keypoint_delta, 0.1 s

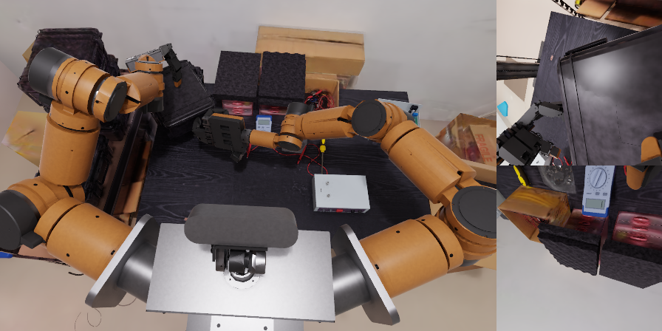R -75 991 636, 32 58 75, 78 29 -55, 149, tips -95 -47 167, -183 -206 116, -146 -212 110, -37 -90 44, -19 -109 36. L -319 925 792, 43 84 -33, -80 52 29, 116, tips -97 60 160, -162 187 130, -136 208 129, -37 91 42, -18 109 35. Camera 1194, -1 91 43, 100 1 0

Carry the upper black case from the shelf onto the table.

R500490501497497503504501498t500500500i500500500m501501500r500500499l500500499 L501492500505497499497500501t500500500i500500500m500500500r500500500l500500500
